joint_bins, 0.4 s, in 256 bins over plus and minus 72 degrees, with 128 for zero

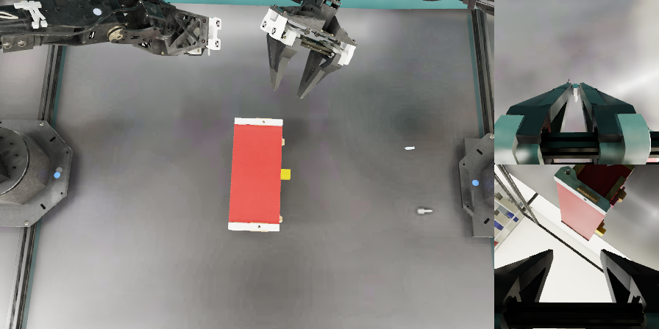R joints -38 21 -1 53 85 21, 126 -35 170, -71 39 -59, 4 -81 -58, 49. L joints 31 -5 35 4 24 -54, 217 109 135, 33 -49 -81, -22 -87 44, 7. Camera -173 14 812, 25 2 -97, 3 -100 -1

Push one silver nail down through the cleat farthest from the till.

127 129 131 120 112 167 210 119 128 138 149 80 154 0
